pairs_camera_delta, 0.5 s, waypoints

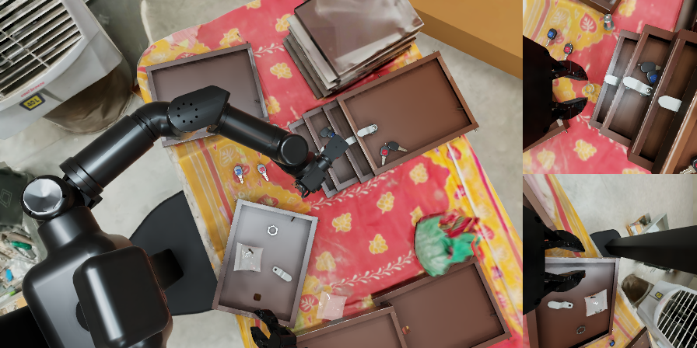R -11 430 1143, -48 -20 85, 22 -97 -10, 44. L 127 20 1199, 0 9 100, 74 67 -6, 43. Camera 1229, 0 -9 -100

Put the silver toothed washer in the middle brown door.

R: position x=+0 y=+0 z=+0 grip=+1 | L: position x=+4 y=-4 z=+6 rotation rx=-0.2 ry=-0.2 rz=-1.0 grip=+1
